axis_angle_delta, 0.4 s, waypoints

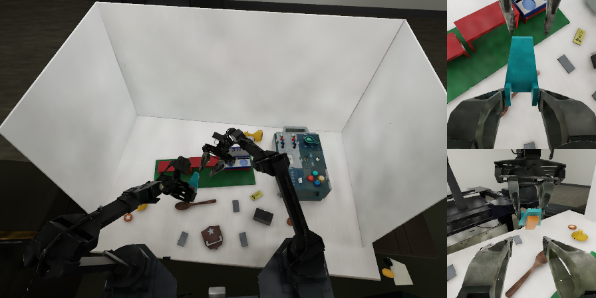R 340 30 179, -80 60 -7, 60 79 -10, 41. L 269 94 175, 36 -39 -84, -58 -81 13, 38. Camera -167 -8 1059, 57 -4 -82, -6 -100 1

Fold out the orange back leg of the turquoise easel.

right position: -0.3 0.8 -0.6; rotation: -0.66 0.68 0.30 0.8; gripper: 4.0
left position: 0.6 -0.9 1.1; rotation: -0.43 -0.84 -0.34 2.2; gripper: 0.0
